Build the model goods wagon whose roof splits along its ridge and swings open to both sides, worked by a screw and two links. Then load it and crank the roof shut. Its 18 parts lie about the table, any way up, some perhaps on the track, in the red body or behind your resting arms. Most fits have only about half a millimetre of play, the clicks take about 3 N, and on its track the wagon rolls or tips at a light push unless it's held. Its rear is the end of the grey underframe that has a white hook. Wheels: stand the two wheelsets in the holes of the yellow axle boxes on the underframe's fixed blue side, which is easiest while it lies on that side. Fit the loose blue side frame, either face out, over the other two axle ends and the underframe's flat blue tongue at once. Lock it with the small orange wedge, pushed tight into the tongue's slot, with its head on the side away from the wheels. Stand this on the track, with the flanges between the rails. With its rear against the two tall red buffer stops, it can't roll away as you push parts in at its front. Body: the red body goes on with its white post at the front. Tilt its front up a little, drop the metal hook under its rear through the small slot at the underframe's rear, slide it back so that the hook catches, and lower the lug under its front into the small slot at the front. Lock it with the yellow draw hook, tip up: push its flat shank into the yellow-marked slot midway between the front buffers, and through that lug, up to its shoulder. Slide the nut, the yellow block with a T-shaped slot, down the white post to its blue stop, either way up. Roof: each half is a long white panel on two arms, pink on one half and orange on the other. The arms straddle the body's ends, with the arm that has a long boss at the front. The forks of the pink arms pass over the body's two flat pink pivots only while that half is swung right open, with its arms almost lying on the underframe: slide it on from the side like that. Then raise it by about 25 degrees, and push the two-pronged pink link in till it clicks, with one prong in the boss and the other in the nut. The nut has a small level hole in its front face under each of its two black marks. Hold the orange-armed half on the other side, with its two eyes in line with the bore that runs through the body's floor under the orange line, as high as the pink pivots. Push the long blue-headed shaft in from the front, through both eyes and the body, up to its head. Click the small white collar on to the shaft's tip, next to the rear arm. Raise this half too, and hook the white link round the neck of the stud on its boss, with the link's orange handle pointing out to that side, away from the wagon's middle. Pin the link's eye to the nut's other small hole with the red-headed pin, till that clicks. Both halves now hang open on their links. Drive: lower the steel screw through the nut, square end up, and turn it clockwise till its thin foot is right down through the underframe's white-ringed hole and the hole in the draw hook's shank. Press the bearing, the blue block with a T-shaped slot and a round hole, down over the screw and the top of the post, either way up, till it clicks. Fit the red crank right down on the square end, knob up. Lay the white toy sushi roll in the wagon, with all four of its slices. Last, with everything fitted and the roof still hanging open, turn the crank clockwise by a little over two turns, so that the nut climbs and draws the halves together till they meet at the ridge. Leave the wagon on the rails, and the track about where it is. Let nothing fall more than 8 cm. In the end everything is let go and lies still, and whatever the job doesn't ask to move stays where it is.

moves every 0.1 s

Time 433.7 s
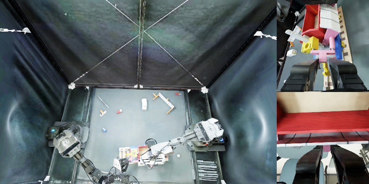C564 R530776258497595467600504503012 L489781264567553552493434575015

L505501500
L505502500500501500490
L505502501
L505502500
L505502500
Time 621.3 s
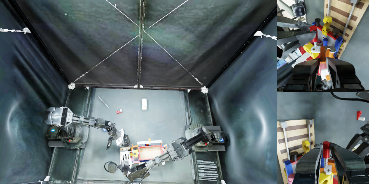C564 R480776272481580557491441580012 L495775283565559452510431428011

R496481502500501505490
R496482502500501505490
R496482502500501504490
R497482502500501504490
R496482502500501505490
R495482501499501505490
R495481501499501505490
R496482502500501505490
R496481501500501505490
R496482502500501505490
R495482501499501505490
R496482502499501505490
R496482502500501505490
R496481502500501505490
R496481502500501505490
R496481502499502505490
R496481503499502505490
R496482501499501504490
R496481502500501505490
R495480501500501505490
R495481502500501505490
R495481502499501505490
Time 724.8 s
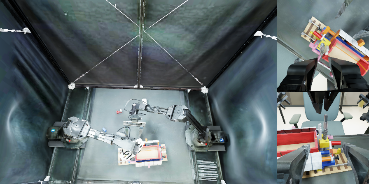C564 R495760297497516401400498503062 L495755268499600501425500434022

L492503501501505497500
L492501501501506496500
L493504500501505496500
L495509501501503499500
L498511500
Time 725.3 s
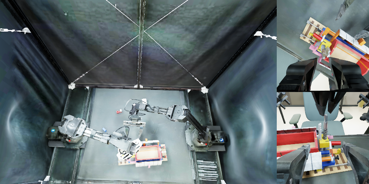C564 R495760297497516401400498503062 L493756268504600501421504438023

L498509501
L498509500
L499510501
L499509501
L499507501
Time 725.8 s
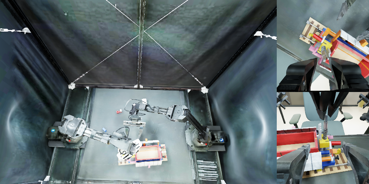C564 R495760297497516401400498503062 L493758268504600501421504439023

L498505501
L499505502
L500507502501499501500
L500505502
L499505502
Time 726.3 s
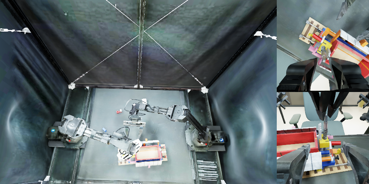C564 R495760297497516401400498503062 L493759268504600501421504439023

L500504502
L499505502
L499504502
L499505501
L499505501
L499505501
L500505502
L499505501
L499505502
L499505502
L499505501
L499505502
L499505502
L499508504
L499510505501499502500
L499511506501499503500
L499510506501499503500
L499509505
L500505503501499501500
L499502502500500501500
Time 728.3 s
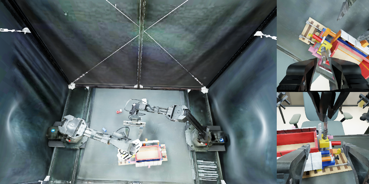C564 R495760297497516401400498503062 L493760268504600501421504439023

L500503502500500501477
L500503502500499501477
L500503503501499501489
L500503503500499501493
L500503503500500501493
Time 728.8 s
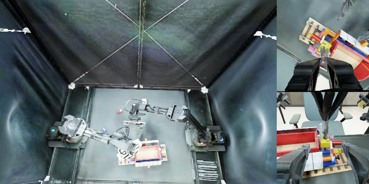C564 R495760297497516401400498503062 L493760268504600501421504438008

L501503503501500501493
L500503502
L500502503
L501503502
L501503503
L501502503
L501503502
L501503502
L501503503
L501503502
L501503502
L501503502
L501503503
L501502502
L501503502
L501504503
L501504502
L501502502
L501504502
L501502502
L501503503501520500493
L501504502502541500493
L501504502502540500493
L502505502502529500493
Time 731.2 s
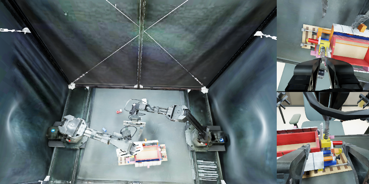C564 R495760297497516401400498503062 L491760269504600501403504476008

L503505503502535500493
L503504502502547499493
L503505503503553500493
L503504502503555500493
L503505502502542500493
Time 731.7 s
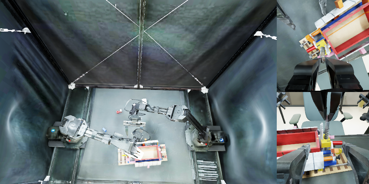C564 R495760297497516401400498503062 L491760271505600499410505544008

L503506502502529500493
L503505502502535499493
L503505503503547499493
L503504502503554499493
L503504502503555500493
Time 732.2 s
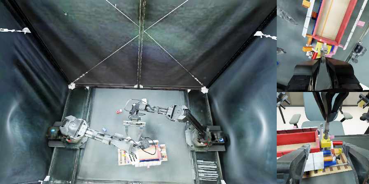C564 R495760297497516401400498503062 L492760273504600497467504594008

L503505501503543500493
L503505501502529500493
L503505501502535499493
L503505502502547499493
L503504501502534500493
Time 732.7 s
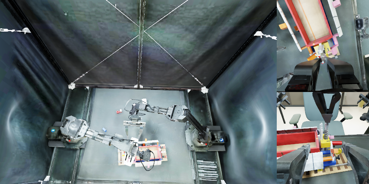C564 R495760297497516401400498503062 L494761274503600497530502595008

L501504501501514500493
L501504501
L502504501
L501504501
L502504500
L501505501
L501504501
L501504501
L501505501
L501505501
L501504501
L502504502
L501504501
L501504501
L501504501501500500514
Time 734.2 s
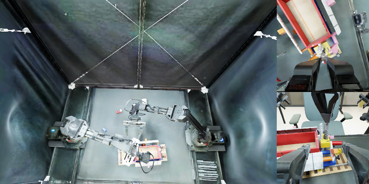C564 R495760297497516401400498503062 L495761274503600497537502593008

L501504501501500500512
L501504501500500500509
L501504500
L501504500
L500504501
L500495500
